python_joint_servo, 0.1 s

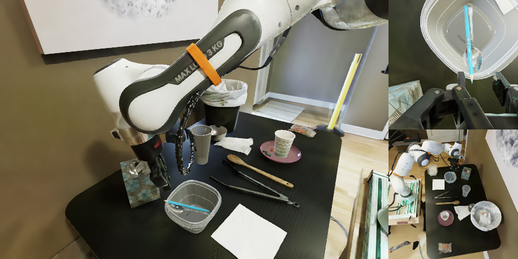R joints 26 42 9 -85 -12 112 -14, 554 340 172, -15 -19 -97, -80 60 0, 37. Camera 208 586 566, 60 -65 -47, -75 -67 -3
arm.servo_j([0.457, 0.725, 0.157, -1.482, -0.205, 1.953, -0.243])
arm.gripper.move(0.037)

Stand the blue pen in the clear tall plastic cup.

arm.servo_j([0.454, 0.731, 0.156, -1.520, -0.215, 1.998, -0.249])
arm.gripper.move(0.020)
